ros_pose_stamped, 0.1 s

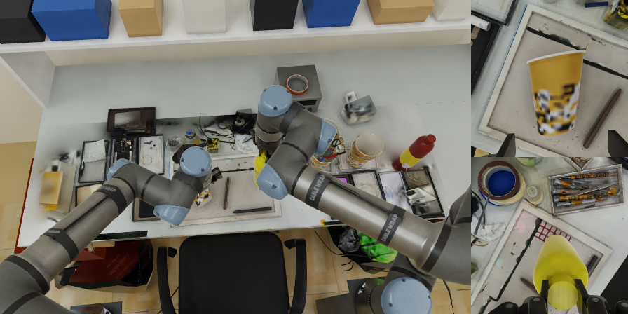R 445 -124 239, -1 0 -100, -87 -50 1, 29. L 396 90 144, 14 5 -99, 38 -92 0, 88. Camera 5 8 1220, 41 -4 -91, -9 -100 0
right_pose: {position: {x: 0.4453, y: -0.1245, z: 0.2392}, orientation: {x: 0.866, y: -0.500, z: -0.003, w: 0.003}}
right_gripper: {position: 0.0293}
left_pose: {position: {x: 0.3961, y: 0.0896, z: 0.1441}, orientation: {x: -0.978, y: -0.195, z: -0.072, w: 0.014}}
left_gripper: {position: 0.0876}

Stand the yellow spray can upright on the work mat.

right_pose: {position: {x: 0.4460, y: -0.1243, z: 0.2288}, orientation: {x: 0.866, y: -0.500, z: -0.003, w: 0.002}}
right_gripper: {position: 0.0002}
left_pose: {position: {x: 0.3962, y: 0.0896, z: 0.1441}, orientation: {x: -0.978, y: -0.195, z: -0.072, w: 0.014}}
